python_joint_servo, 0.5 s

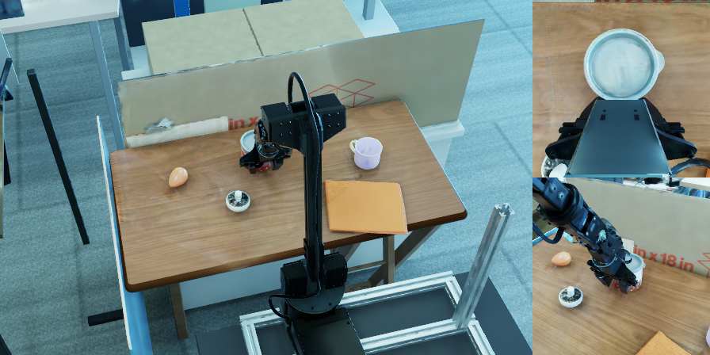R joints -2 11 38 2 13 -2, 325 -14 29, 44 -1 -90, -3 -100 0, 35. Camera -545 235 980, 65 -19 -74, -28 -96 0
arm.servo_j([-0.032, 0.194, 0.671, 0.039, 0.231, -0.026])
arm.gripper.move(0.035)

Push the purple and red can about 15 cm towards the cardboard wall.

arm.servo_j([-0.038, 0.226, 0.623, 0.026, 0.257, -0.020])
